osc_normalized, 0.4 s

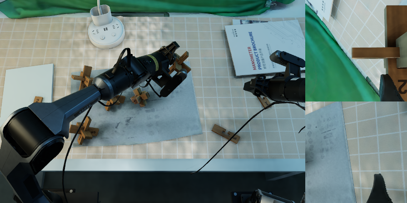R 317 -286 157, 41 38 -83, -3 -90 -43, 45. L 411 -43 155, 59 -44 -67, -35 61 -71, 24. Camera -21 -4 855, 38 1 -92, 2 -100 0

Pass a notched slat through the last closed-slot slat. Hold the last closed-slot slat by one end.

[0.004, -0.380, -0.255, -0.349, -0.180, 0.365, 0.11, 0.087, -0.083, -0.193, 0.197, 0.053, 0.043, 1.00]
